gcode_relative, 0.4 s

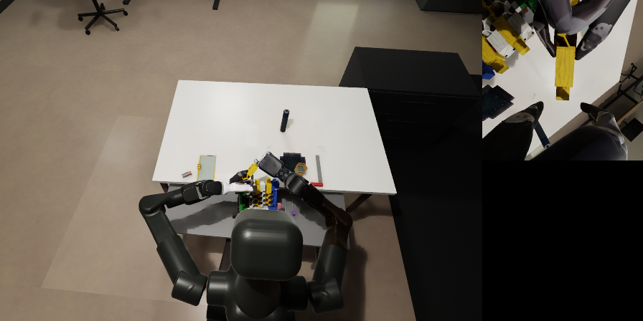R 517 -9 284, 56 34 -76, 25 80 54, 45, tips -10 79 175, -10 140 187, -17 88 124, -37 96 123, -56 103 119. L 491 39 235, 89 -45 2, -37 -75 -54, 23, tips -10 97 165, -12 148 168, 6 108 114, 22 106 114, 43 109 112. Camera -90 49 1281, 53 3 -85, 6 -100 1

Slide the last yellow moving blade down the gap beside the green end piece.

T1 G91 G1 X9.1 Y5.4 Z-12.7 A-0.5 B-0.4 C0.5 S41.6
T2 G91 G1 X-0.4 Y-0.2 Z-0.1 A0.0 B0.0 C0.0 S0.0
